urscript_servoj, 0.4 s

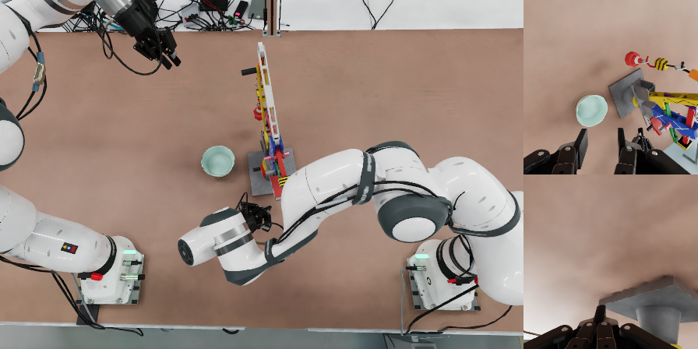R joints 65 53 32 -82 -51 81 -32, 157 18 71, 50 -55 -67, 64 75 -14, 0. L joints -15 5 4 -104 -32 96 10, 502 293 362, -26 -48 -84, -17 -83 53, 36. Camera -124 9 1060, 38 3 -93, 2 -100 -3
servoj([1.1321, 0.9254, 0.5665, -1.4315, -0.8892, 1.4186, -0.5556]) # right
rq_move(255) # right
servoj([-0.2667, 0.0941, 0.0666, -1.8071, -0.5527, 1.6674, 0.1770]) # left
rq_move(152) # left

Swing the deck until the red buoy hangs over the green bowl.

servoj([1.1923, 0.8663, 0.5265, -1.4529, -1.0207, 1.3750, -0.5337]) # right
servoj([-0.2668, 0.0970, 0.0665, -1.7981, -0.5487, 1.6490, 0.1733]) # left
rq_move(151) # left
